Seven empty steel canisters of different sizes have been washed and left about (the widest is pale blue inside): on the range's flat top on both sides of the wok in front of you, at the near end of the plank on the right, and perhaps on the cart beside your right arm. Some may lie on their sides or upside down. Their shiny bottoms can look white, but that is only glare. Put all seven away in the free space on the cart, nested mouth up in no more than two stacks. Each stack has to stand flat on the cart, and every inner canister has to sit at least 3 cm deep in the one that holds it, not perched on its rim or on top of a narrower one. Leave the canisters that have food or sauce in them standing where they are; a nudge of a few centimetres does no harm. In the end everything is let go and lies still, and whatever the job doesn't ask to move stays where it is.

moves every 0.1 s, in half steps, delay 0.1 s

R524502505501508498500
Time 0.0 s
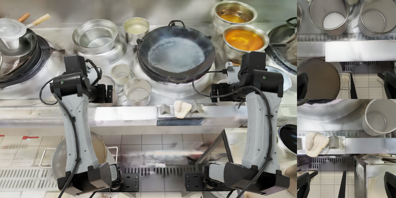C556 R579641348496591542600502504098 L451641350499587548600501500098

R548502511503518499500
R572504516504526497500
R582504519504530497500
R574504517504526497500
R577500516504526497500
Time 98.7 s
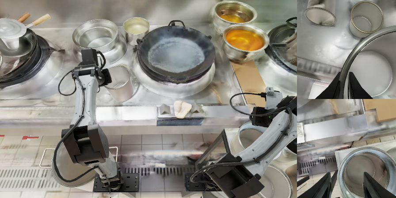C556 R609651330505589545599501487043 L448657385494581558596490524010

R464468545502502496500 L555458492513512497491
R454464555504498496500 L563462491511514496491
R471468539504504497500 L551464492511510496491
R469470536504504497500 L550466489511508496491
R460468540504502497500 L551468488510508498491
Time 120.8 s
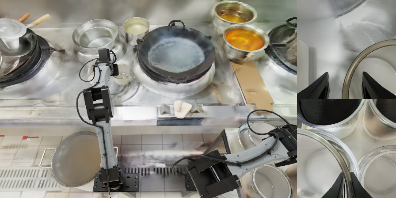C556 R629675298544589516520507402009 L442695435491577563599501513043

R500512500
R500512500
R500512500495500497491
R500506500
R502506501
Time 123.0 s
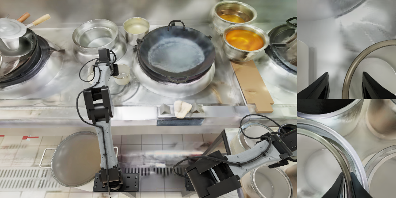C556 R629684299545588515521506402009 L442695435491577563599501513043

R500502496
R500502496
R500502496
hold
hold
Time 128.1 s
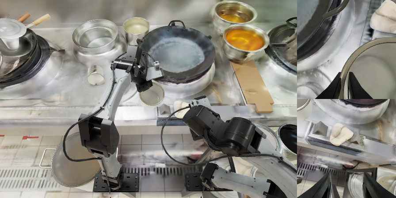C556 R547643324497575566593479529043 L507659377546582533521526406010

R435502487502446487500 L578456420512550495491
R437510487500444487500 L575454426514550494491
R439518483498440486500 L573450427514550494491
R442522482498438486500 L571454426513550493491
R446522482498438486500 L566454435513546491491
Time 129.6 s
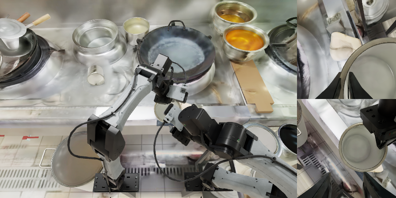C556 R526645323461572557557470577043 L530660356551585511468531411010

R485512490497478496500 L526484471500518491491
R487510489497482496500 L521484475500514491491
R489510490496484498500 L518484478498510490491
R493508492496488498500 L517484479498508490491
R495508493496490498500 L515484479498508490491
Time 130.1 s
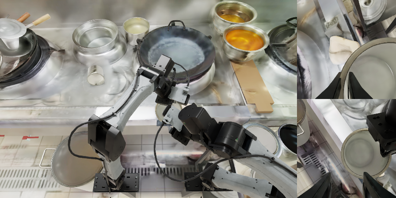C556 R525646324459573555552469579043 L531660355551585510464532412010

R495506493498490499500 L515484479498508490491
R495506493498490499500 L514484480498508490491
R495504493498492499500 L513484482498506490491
R496502494 L509486487499504493491
L504488491
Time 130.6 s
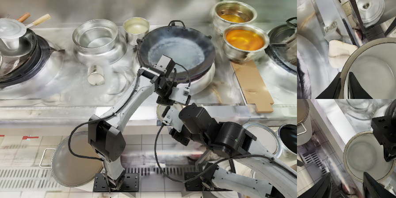C556 R524646323457573553549470582043 L533660353554584507463532413010

L500490496
L497492496
L496492498
L496494498
hold
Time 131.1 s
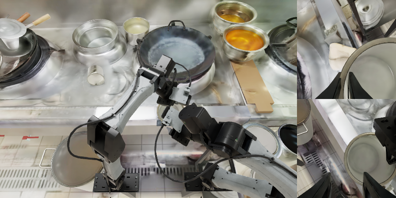C556 R524646323457573553549470582043 L533658352556583507463533413010

hold
L499504502
L499504502
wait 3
R491520509501502498500
R482540518504502496500
R476558530505504494500
R477560533506504492500
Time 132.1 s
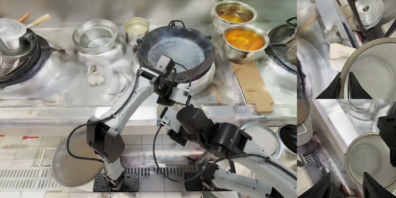C556 R521651325457573554549469581043 L533658352556583507463533413010

R480552530506504492500
R486542529504502493500
R490532529504502496500
R491528527
R494526521
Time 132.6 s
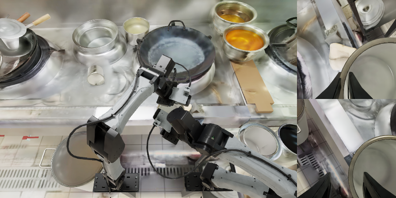C556 R517661330459573555549466580043 L533658352556583507463533413010

R495520520
R496514513
R496510513
R496512513
R495514515
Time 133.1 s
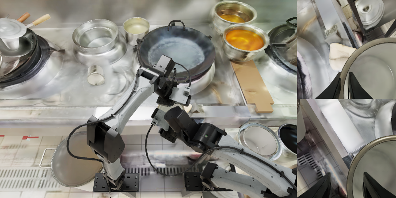C556 R516664332461573556549465580043 L533658352556583507463533413010

R495514515
R496512513
R497508510
R497504505
R497502505
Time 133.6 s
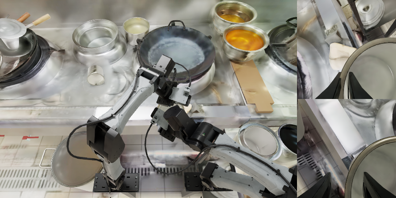C556 R516666334461573556549465580043 L533658352555583508463533413010

R497502505
R498502504
hold
R499500502501500498481
R499500502500500500481
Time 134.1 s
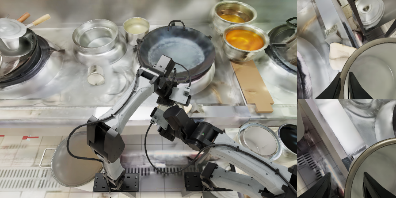C556 R516666334461573555548465580034 L533658352555583508463533413010

R502500501500500500490
hold
hold
hold
R500498500500500500476
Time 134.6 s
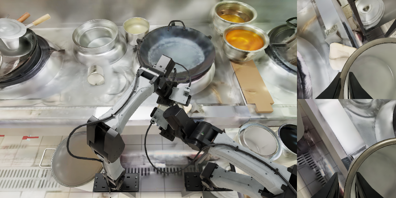C556 R516666334461574555548465580024 L533658352555583508463533413010

R500498500500500500476
R498500495497500501490 L501496503
R497498496499502502490 L501496503
R499498497499502502491 L501496503
L501496503
L501496503
L501496503
L501496503
L501498503
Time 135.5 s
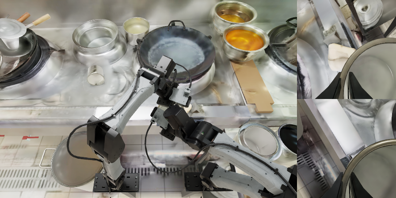C556 R516666335462573556548464580010 L533659352555583506461533414010

L501498503
L500498504
L498498504
L498498504500498500517
L500498504500498500517
L498498504500500500513
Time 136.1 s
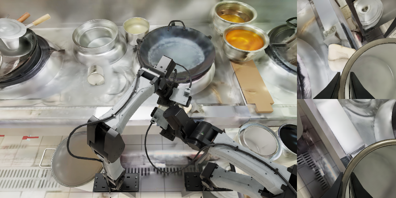C556 R516667334462575554550467580010 L534658352556583507463533413026

R499492506
R499494506505498498491
R499494506505498498491
R499494506
R500496504
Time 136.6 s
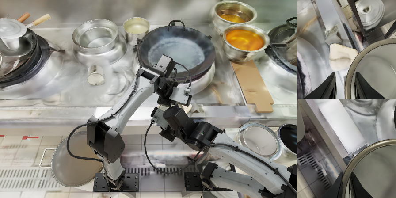C556 R516667334461574555550467580010 L534658352556583507463533413026

R501496503 L491484496
R501496503 L482466491
R501496503 L472448497500496500500
R501496503 L468442502500494500500
R526496497496502496491 L464454522503484499500
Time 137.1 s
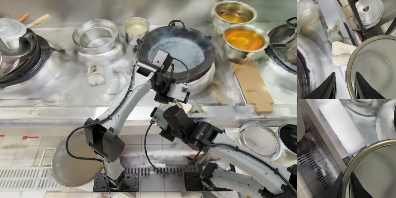C556 R516666334461574555549466580010 L529649352555583509465533413026

R552498490490506493491 L466472541503474499500
R575492484485508490491 L465500552497468501500
R579478486487510494491 L465512556496462503500
R571472488488508496491 L469520558496462503500
R567468487488508496491 L467524557496462500500
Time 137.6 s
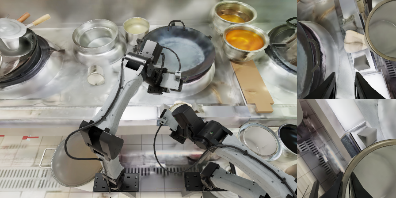C556 R531669330473584548551470581010 L522643362554581523481539410026

R569470483487510494491 L461530556496462500500
R573472483487510494491 L455538554493460501500
R547476490495506497491 L467544530487470503500
R547474490495506497491 L464544531487470503500
R556474486492508494491 L458546539490466502500
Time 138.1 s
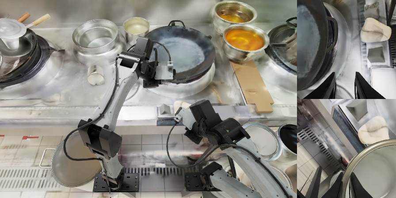C556 R545666327482589542556475579010 L515643373551578536500542409026

R569474483490512493491 L447552547491462500500
R568470485495512493491 L438558547489460499500
R568470485495510493491 L435558546489460499500
R561472486495510493491 L437554540489462499500
R556474486496508494491 L436556537490462497518
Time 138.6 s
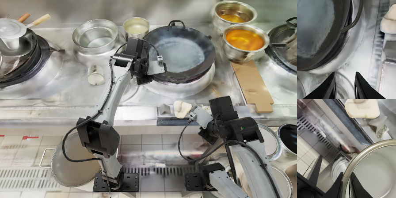C556 R562662323495593537565475571010 L503648384543577548522543412026

R556474486496510494491 L434560538490460497518
R555476485496510494491 L433562536490460497509
R554476487498512495491 L430562532490460497500
R554478487496512496491 L428566531491460496500
R552480486496514496491 L425568529491460496500
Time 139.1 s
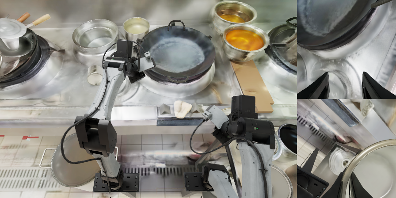C556 R576658319506594535573472562010 L490653394533574559543544421043

R552480486497514496491 L424568527489462495500
R551480483499516497491 L423568524489462495500
R551480483498518499491 L423572524489462495500
R548480484500520500491 L422578521489460495500
R547482486502522501491 L421578519490460493500
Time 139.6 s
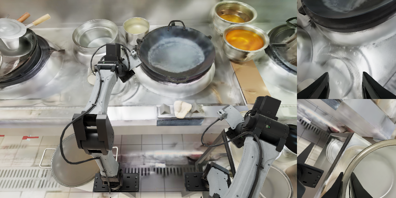C556 R589655315516594531581469550010 L474658402521571567561544434043

R548482484504522502491 L420578516490460493500
R546482485505524503491 L419578513490460493500
R545482487505526503491 L419580511490460493500
R542482488507526504491 L419580509491460491500
R540484487509528504491 L417580505493460492500
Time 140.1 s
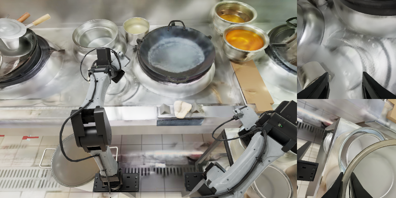C556 R600653310523593527589468532010 L457665408507569572577543452043

R540484487511528505491 L419578502493460492500
R537486489511528505491 L420578498493460492500
R536486491512530504491 L420578495493460492500
R532488489513532506491 L419578493494458490500
R531490487514532507491 L420578489494460490500
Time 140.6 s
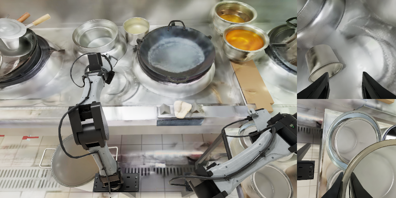C556 R608652305528593524594469513010 L440672412493565575587541473043

R530492486514536507491 L420578485494458490500
R529494488516536508491 L420578482496458491500
R525496490515536510491 L425574480496460491500
R525502486516538513491 L424576478496458491500
R524506483516540513491 L421574474497458492500
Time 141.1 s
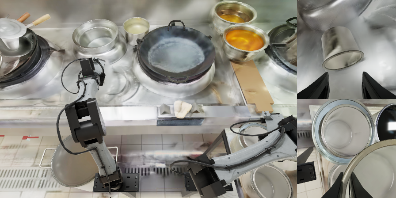C556 R614653300528593521596473491010 L423678412478563575592539495043

R520506487515536510491 L435570474496462491500
R517516484517538515491 L441568470496464491500
R515528479517544520491 L445564470497466492500
R514546471517548524491 L464558473495474493500
R511554474519548525491 L481554475492482494500
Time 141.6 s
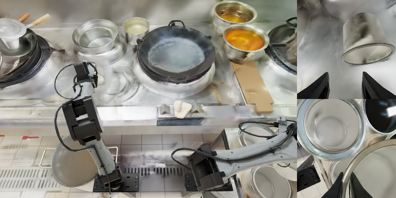C556 R619655293530594519592478466010 L410683411465560572592536514043

R505542485517536520491 L496548480491490496500
R501538489515532519491 L503544481491492496500
R499536493514528516491 L503544481493494496500
R500538491513528518491 L503544481493494496500
R499536493513526518491 L503536486493494496500
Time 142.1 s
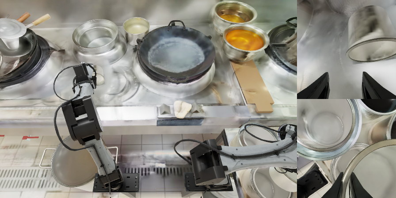C556 R620662288526595518585486448010 L410686409464562570592535517043

R498526499513520513491 L502520492496496498500
R496524500512516513491 L502508496
R496522500513516511491 L503504499
R496524498512516513491 L504498502
R496526498512516513491 L504498502
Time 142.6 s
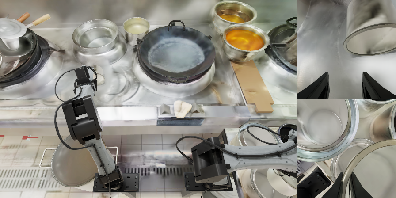C556 R620665286524595518580491441010 L409689408463564568592534518043

R496526498512516513491
R495522502510514512491
R496516504511510510491
R495514506509508509491
R495514506509508509491
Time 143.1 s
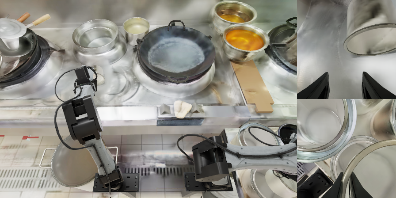C556 R621667285523596518578493438010 L409689408463563568592534518043

R495512506509508509491
R495512506509506509491
R496510507508506506491
R496506504505504503491
R498502504
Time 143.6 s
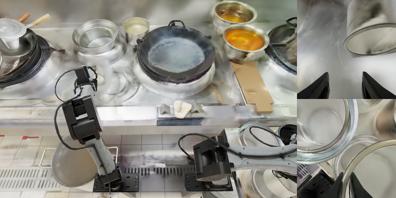C556 R620669286520596520576497436010 L409689408463563568592534518043

hold
hold
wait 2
R498500499 L497500505
R497504501499500502491 L495502511
R497506501 L495506515
